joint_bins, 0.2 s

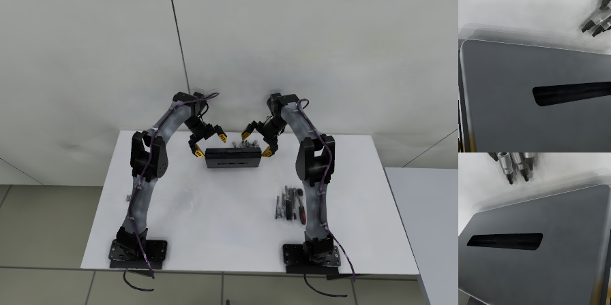R joints 14 135 122 -83 -37 36, 398 -106 110, -23 56 -80, -45 -79 -42, 93. L joints -21 139 128 -85 36 -43, 388 61 105, -28 -52 -81, 46 -81 36, 93. Camera -136 -11 947, 51 1 -86, 3 -100 1

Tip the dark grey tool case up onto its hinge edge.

127 129 130 127 129 128 255 129 129 129 128 127 129 255
